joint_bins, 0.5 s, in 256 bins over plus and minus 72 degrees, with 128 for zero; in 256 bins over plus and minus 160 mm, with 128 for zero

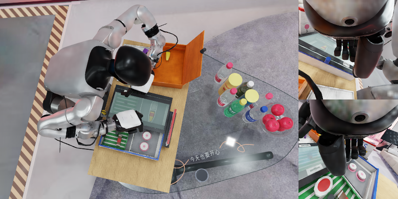R joints 19 -26 -12 -49 -99 -17 -7, 138 -121 251, 16 -9 -98, 75 66 6, 15, tips 6 97 210, -9 158 198, -14 78 131, -32 79 122, -52 87 115. L joints -81 76 -67 0 11 -57 -13, 63 55 289, -84 6 -54, 9 100 -3, 56, tips -53 -79 191, -71 -188 184, -50 -79 119, -66 -79 108, -83 -83 96. Camera 234 -315 1457, -4 27 -96, 99 16 0

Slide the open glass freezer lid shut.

134 120 115 134 140 128 118 0 128 128 128 128 128 128 128 128 128 128 128 128 128 128 128 128 128 128 128 128 128 128 148 128 128 128 128 128 128 128 128 128 128 128 128 128 128 128
